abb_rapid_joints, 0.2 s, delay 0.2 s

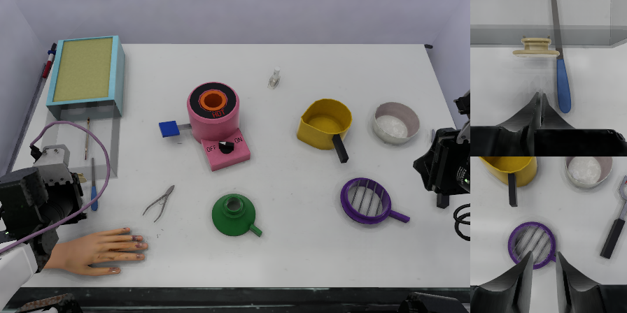R joints -9 47 50 -40 -12 -9, 249 -317 221, 82 8 -57, 10 -100 0, 21. L joints 12 61 16 3 4 4, 263 356 31, 75 9 -66, 12 -99 1, 0. Camera -35 16 727, 51 -1 -86, -1 -100 1
T_ROB_R: MoveAbsJ [-9.0,46.9,50.2,-40.5,-11.8,-8.5], vmax, fine, tool0;
T_ROB_R: g_MoveTo 20.9;
T_ROB_L: MoveAbsJ [12.0,61.4,16.4,3.3,4.5,3.7], vmax, fine, tool0;
T_ROB_L: g_MoveTo 0.0;

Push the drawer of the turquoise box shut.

T_ROB_R: g_MoveTo 22.0;
T_ROB_L: MoveAbsJ [10.8,79.6,26.2,17.8,3.5,3.1], vmax, fine, tool0;
